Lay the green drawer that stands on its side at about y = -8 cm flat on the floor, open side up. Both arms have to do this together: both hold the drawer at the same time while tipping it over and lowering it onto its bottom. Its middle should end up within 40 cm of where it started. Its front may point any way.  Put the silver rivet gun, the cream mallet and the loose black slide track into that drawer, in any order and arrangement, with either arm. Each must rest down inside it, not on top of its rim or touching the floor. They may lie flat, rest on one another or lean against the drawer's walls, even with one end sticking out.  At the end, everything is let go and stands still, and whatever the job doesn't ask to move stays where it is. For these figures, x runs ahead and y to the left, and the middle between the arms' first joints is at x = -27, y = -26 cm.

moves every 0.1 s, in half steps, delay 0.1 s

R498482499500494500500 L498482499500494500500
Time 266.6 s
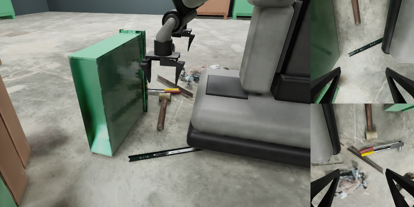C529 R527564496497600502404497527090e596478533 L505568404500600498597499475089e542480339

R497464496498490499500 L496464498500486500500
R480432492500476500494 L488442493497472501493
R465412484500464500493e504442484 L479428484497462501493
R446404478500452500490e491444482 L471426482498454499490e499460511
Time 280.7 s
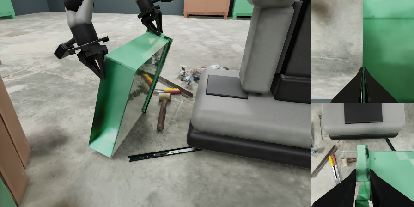C529 R503539458545588486470500405025e551466499 L463553380528596492531499595003e519475393

R485486537508494531490e529444493 L492468528508494527498
R479488541510492537490 L488472532509494534498
R477500540510494537490 L486488531509492539498e541442447
R479512543508496536490 L489498535508490540498e543446448
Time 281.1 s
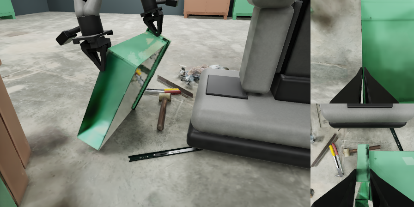C529 R502542465528596492474500404025e556460499 L462550385511599497528500596004e523466383

R479526541507496538490 L488510532509492539498
R478534538506496537490 L486518531507494538498
R475546539507496538490 L489532530508492536498
R475556539506496535490 L490544531508492536498
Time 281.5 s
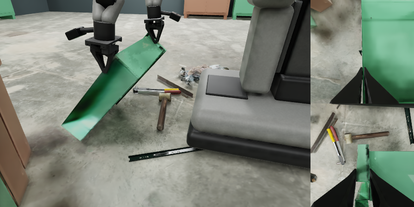C529 R499552473505600498478499402025e561459505 L461554392486599502524501597004e529459374

R475570539506496535490 L491560529509494534498
R475578539506496535490 L495572531509494534498
R475582539506496535490 L495576531507494533498
R476586537506496532490 L498580530507494531498
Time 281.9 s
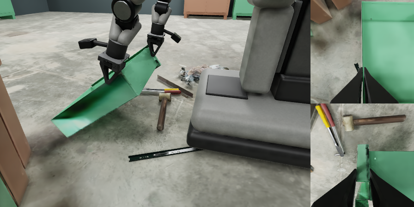C529 R495569481481598502482499402025e563465511 L460567398463593506519501598003e529463369

R479590536505496530490e498564526 L499586529506496528498
R483594536507498526490e495572522 L504592531507496526498
R490600536508498524490 L513596532508496524498
R494602533506498523490 L516598529506496523498
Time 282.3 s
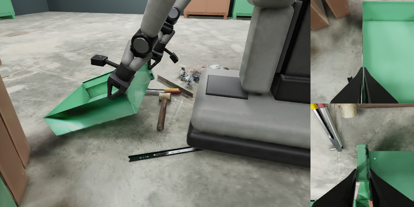C529 R491587486460591505487499401025e562477515 L459583403443582509515500599003e524473373

R508592524506498519490 L533592519505496521498
R518582516504500514490 L545584510506496519498
R518568509504498509490 L545574505505496516498
R513558514503500508490 L537566506504496514498
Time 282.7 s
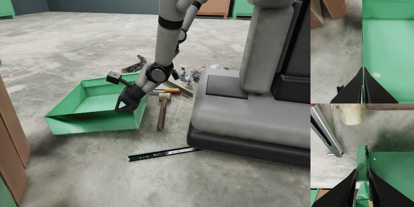C529 R493605490448585506489501401024e561491515 L463598406430571511513498599003e520488378

R505542512503500506490 L529550506502496510498
R503532511503500506490 L524542506501496507498
R499522511 L519532503501496507498
R499518511503502504490 L517528502500496504498
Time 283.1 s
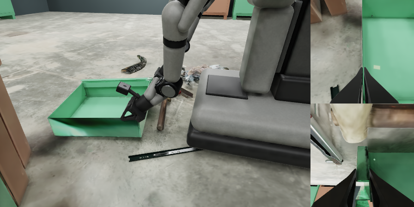C529 R495614491445583507490502401025e561499514 L467607406425565511512496599003e520498381

R497512510 L516522504500496504498
R497510510502502505490 L512520502
R494508511 L513518500498496504498
R493506510 L512516502
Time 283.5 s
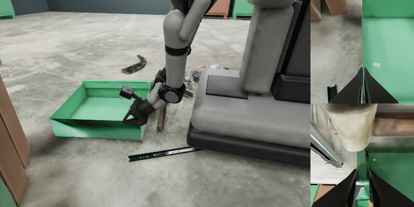C529 R495618491443582508490502401025e561502514 L468610407423563512512496599003e521503382

R494504511 L512516502499496502498
R492502511503500504490 L511516501499496502498
R493500510 L511512501
R493496510 L509508500
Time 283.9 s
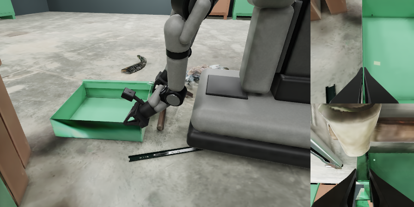C529 R496620492442581508491503400025e561504513 L469612407422561512511496599003e521505383

R493494510 L507506499
R493494510 L507506499
R494494508 L507506499
R495494506 L507504499
R493494505 L504504500
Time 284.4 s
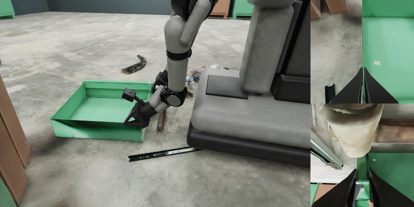C529 R496620492442581508491503400025e561504513 L469612407422561512511496599003e521505383

R494494503 L504502500
R495496504 L504502500
R495496504
R495496504
R496496503
R495496504
R496496503
R496496503
R496496503
R496498503
R497498501
R496498503
R496498503
R497498501
R497498501
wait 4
R497498501499502502521 L500500500500500500538
R497498501499502502521 L500500500500500500538
